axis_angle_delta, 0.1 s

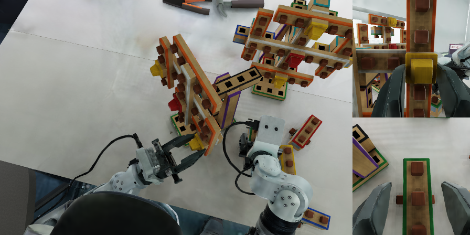R 327 -180 76, 71 -2 -71, -2 -100 1, 55. L 242 -37 189, 59 -72 35, -77 -63 0, 31. Camera 90 -33 687, 37 9 -92, 24 -97 0

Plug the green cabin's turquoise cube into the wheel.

right position: 0.6 0.3 -1.3; rotation: 0.17 0.98 0.11 5.5; gripper: 5.6
left position: 0.0 0.0 0.0; rotation: 0.55 0.83 -0.10 0.1; gripper: 0.0
